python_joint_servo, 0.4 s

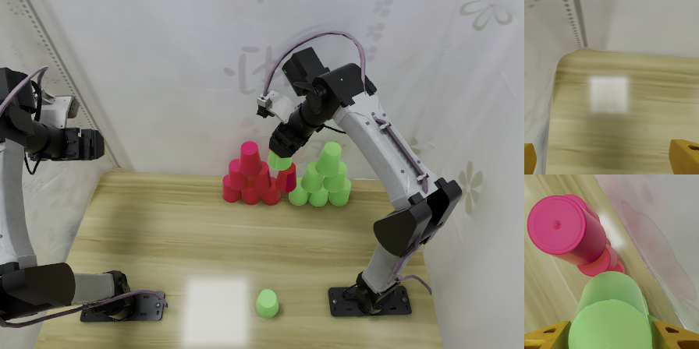R joints 30 98 114 -82 -12 -24, 303 -94 284, 23 37 -90, 84 -54 -1, 44. L joints 13 76 98 -84 7 11, 272 355 310, 49 0 -87, 2 -100 1, 74. Camera -155 -40 860, 54 -1 -84, -2 -100 0
right.servo_j([0.521, 1.710, 1.981, -1.437, -0.203, -0.422])
right.gripper.move(0.044)
left.servo_j([0.234, 1.327, 1.710, -1.463, 0.119, 0.189])
left.gripper.move(0.074)

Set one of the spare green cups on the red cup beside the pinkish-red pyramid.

right.servo_j([0.539, 1.692, 1.929, -1.394, -0.179, -0.395])
right.gripper.move(0.042)
left.gripper.move(0.075)
